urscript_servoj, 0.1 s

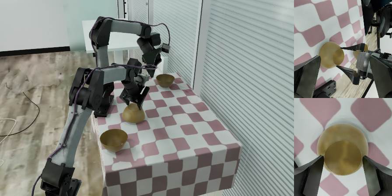R joints 71 135 118 -40 -1 7, 179 225 83, 17 53 -83, 91 -41 -8, 69. L joints 40 87 74 -78 56 27, 256 351 211, 52 -64 -56, -1 -67 75, 86. Camera 336 -804 725, -8 86 -50, 100 9 0
servoj([1.2339, 2.3506, 2.0658, -0.6985, -0.0148, 0.1203]) # right
rq_move(54) # right
servoj([0.6949, 1.5222, 1.2843, -1.3529, 0.9735, 0.4661]) # left
rq_move(3) # left

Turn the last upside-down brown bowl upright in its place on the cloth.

servoj([1.1401, 2.2339, 1.9335, -0.4972, -0.2282, 0.2031]) # right
rq_move(171) # right
servoj([0.7237, 1.5471, 1.2844, -1.3891, 1.0432, 0.5226]) # left
rq_move(1) # left
